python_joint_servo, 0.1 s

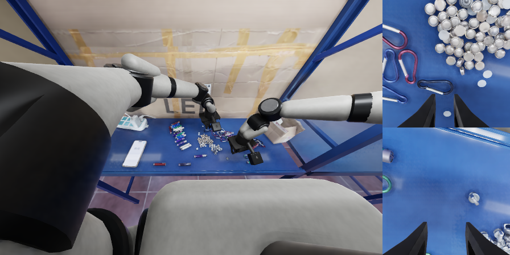R joints -72 61 -87 -114 -55 -47 -46, 340 -163 64, 0 0 -100, -25 97 0, 32. L joints -77 8 -87 -64 -15 -25 -61, 503 -44 67, 0 -1 -100, -23 97 -1, 15. Torso joints 686. Base. Camera 67 59 532, 68 -1 -73, -1 -100 0
right.servo_j([-1.253, 1.068, -1.524, -1.997, -0.955, -0.819, -0.808])
right.gripper.move(0.032)
left.servo_j([-1.349, 0.136, -1.523, -1.113, -0.265, -0.445, -1.065])
left.gripper.move(0.015)
torso.move(0.686)
base.move(0.000, 0.000, 0.000)

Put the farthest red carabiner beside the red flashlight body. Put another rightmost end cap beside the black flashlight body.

right.servo_j([-1.240, 1.021, -1.519, -1.997, -0.974, -0.834, -0.808])
left.servo_j([-1.305, 0.046, -1.462, -0.968, -0.347, -0.564, -1.071])
left.gripper.move(0.014)
